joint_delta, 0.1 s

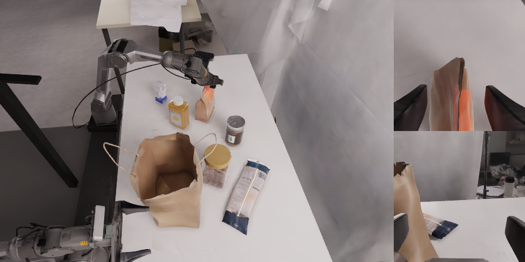R joints 15 1 0 3 9 2, 186 -306 218, 100 -1 -4, -1 -100 -9, 100. L joints -15 112 -96 35 67 -85, 459 305 164, 34 48 -81, 85 -53 5, 55. Camera 289 -554 902, 9 63 -77, 99 -14 0

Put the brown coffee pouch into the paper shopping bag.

L500500500500500501496
